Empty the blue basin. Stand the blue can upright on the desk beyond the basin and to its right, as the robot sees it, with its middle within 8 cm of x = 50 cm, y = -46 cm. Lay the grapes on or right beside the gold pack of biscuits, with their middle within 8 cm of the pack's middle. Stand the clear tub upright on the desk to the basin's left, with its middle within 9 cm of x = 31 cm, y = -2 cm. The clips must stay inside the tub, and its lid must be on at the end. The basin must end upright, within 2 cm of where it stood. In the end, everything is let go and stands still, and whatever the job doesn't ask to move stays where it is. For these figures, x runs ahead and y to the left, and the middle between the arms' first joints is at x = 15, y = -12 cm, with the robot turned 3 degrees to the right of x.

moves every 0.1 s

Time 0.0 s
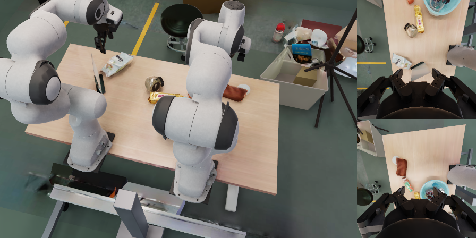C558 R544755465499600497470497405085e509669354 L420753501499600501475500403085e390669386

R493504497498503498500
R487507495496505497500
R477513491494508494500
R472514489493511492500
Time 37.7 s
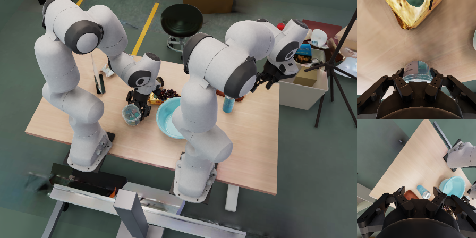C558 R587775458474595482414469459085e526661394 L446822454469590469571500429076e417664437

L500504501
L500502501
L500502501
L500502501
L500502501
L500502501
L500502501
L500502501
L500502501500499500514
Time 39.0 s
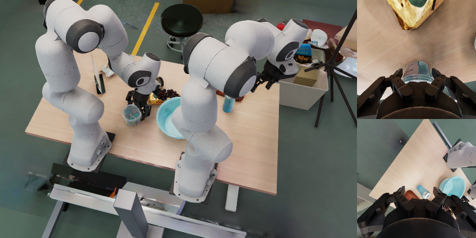C558 R587775458474595482414469459085e526661394 L446823454469590468571500430085e418664438

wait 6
L503492503
L505484506
L508473509
L510468508
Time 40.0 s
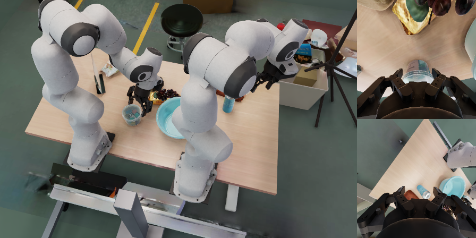C558 R587775458474595482414469459085e526661394 L448816458469590469572500430085e414663432

L511460507
L510453507
L505454503
L502461500
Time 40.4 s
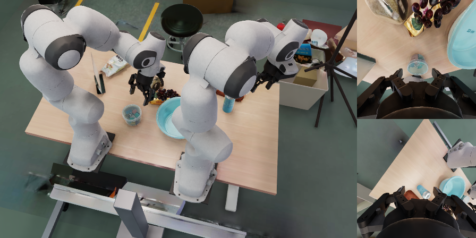C558 R587775458474595482414469459085e526661394 L452798461469590469572501430085e407661419

L500481497
L501495498
L500502497
L501501498
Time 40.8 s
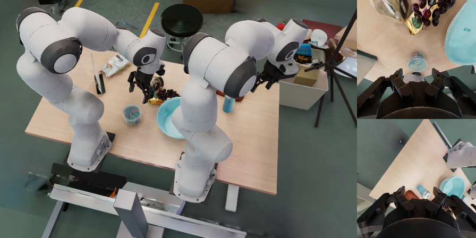C558 R587775458474595482414469459085e526661394 L451795461469590468572500430085e405661416

L501499498
L501499498
L501499498
L501499498
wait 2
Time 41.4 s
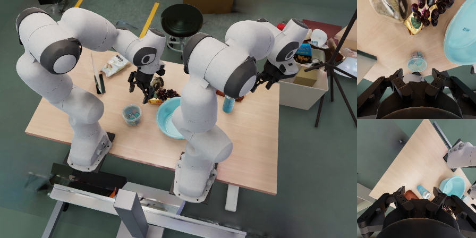C558 R587775458474595482414469459085e526661394 L452795460469590468572500430085e405661416

hold
hold
hold
hold
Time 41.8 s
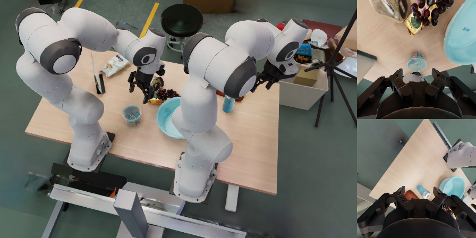C558 R587775458474595482414469459085e526661394 L452795460469590468572500430085e405661416

hold
hold
hold
hold
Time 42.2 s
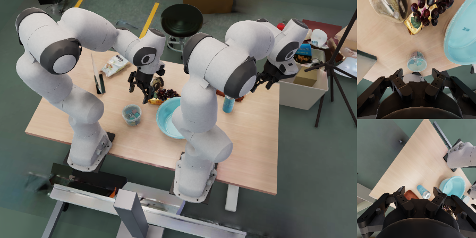C558 R587775458474595482414469459085e526661394 L452795460469590468572500430085e405661416

hold
hold
hold
hold
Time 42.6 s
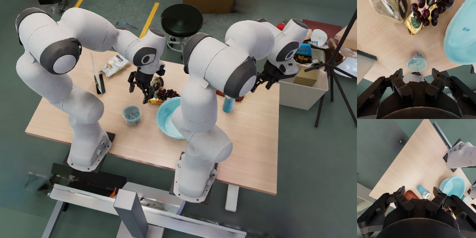C558 R587775458474595482414469459085e526661394 L452795460469590468572500430085e405661416

done
